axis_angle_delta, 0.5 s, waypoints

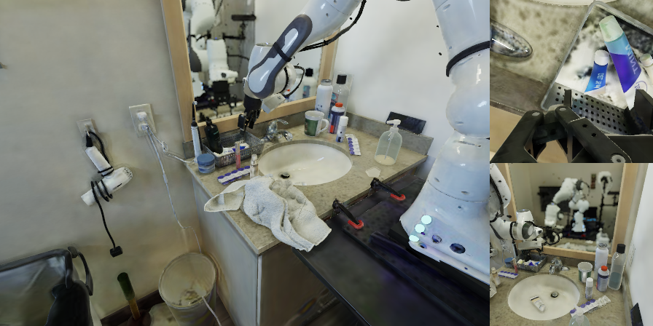R 687 100 103, 25 6 -97, -41 91 -5, 64. Camera -99 616 512, 72 -46 -52, -55 -84 -1

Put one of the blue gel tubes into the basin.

position: 1.6 1.1 -0.9; rotation: 0.91 0.41 -0.11 1.7; gripper: 6.4
